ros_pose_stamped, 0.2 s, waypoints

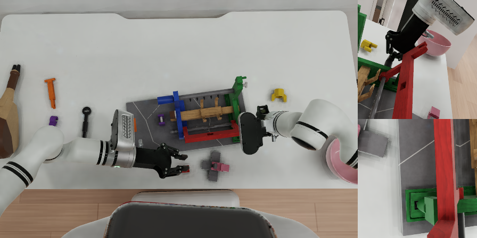R 317 -223 49, 26 3 -97, 96 12 26, 0. L 190 7 126, -9 -88 -46, -92 -10 37, 25. Camera 145 3 861, 22 1 -98, -2 -100 -2
right_pose: {position: {x: 0.3170, y: -0.2230, z: 0.0488}, orientation: {x: 0.657, y: 0.743, z: 0.098, w: 0.088}}
right_gripper: {position: 0.0000}
left_pose: {position: {x: 0.1903, y: 0.0069, z: 0.1260}, orientation: {x: 0.697, y: -0.495, z: 0.258, w: 0.451}}
left_gripper: {position: 0.0255}

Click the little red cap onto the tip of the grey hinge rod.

right_pose: {position: {x: 0.3170, y: -0.2232, z: 0.0489}, orientation: {x: 0.657, y: 0.742, z: 0.099, w: 0.089}}
left_pose: {position: {x: 0.1796, y: 0.0460, z: 0.0788}, orientation: {x: 0.672, y: -0.539, z: 0.318, w: 0.396}}
left_gripper: {position: 0.0260}
